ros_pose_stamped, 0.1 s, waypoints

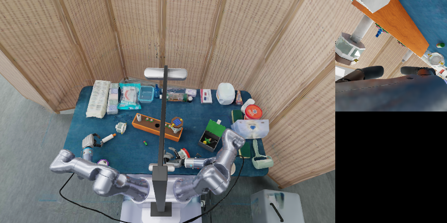R 267 -30 122, 94 31 -11, -31 73 -60, 28, tips -11 100 117, -23 130 134, -28 82 85, -45 82 78, -63 85 73. L 349 427 37, 41 -59 -70, 83 56 1, 40, tips -4 89 125, 14 128 148, 16 84 79, 34 89 74, 51 88 66. Camera -188 -7 1331, 52 -1 -85, 2 -100 3
right_pose: {position: {x: 0.2670, y: -0.0297, z: 0.1222}, orientation: {x: -0.349, y: 0.659, z: -0.111, w: 0.657}}
right_gripper: {position: 0.0280}
right_thumb: {thumb_x: -0.0112, thumb_y: 0.0997, thumb_z: 0.1170}
right_index: {index_x: -0.0234, index_y: 0.1302, index_z: 0.1343}
right_middle: {middle_x: -0.0282, middle_y: 0.0816, middle_z: 0.0853}
right_ring: {ring_x: -0.0450, ring_y: 0.0823, ring_z: 0.0776}
right_little: {little_x: -0.0631, little_y: 0.0850, little_z: 0.0725}
left_pose: {position: {x: 0.3490, y: 0.4270, z: 0.0370}, orientation: {x: 0.431, y: 0.815, z: -0.179, w: 0.345}}
left_gripper: {position: 0.0398}
left_thumb: {thumb_x: -0.0039, thumb_y: 0.0891, thumb_z: 0.1250}
left_index: {index_x: 0.0139, index_y: 0.1279, index_z: 0.1482}
left_middle: {middle_x: 0.0162, middle_y: 0.0841, middle_z: 0.0791}
left_ring: {ring_x: 0.0341, ring_y: 0.0894, ring_z: 0.0735}
left_little: {little_x: 0.0514, little_y: 0.0876, little_z: 0.0663}

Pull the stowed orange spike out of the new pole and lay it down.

right_pose: {position: {x: 0.2673, y: -0.0298, z: 0.1222}, orientation: {x: -0.347, y: 0.659, z: -0.112, w: 0.658}}
right_gripper: {position: 0.0318}
right_thumb: {thumb_x: -0.0109, thumb_y: 0.1002, thumb_z: 0.1160}
right_index: {index_x: -0.0234, index_y: 0.1292, index_z: 0.1341}
left_pose: {position: {x: 0.3535, y: 0.4207, z: 0.0275}, orientation: {x: 0.431, y: 0.814, z: -0.179, w: 0.345}}
left_gripper: {position: 0.0460}
left_thumb: {thumb_x: -0.0040, thumb_y: 0.0892, thumb_z: 0.1249}
left_index: {index_x: 0.0139, index_y: 0.1275, index_z: 0.1481}
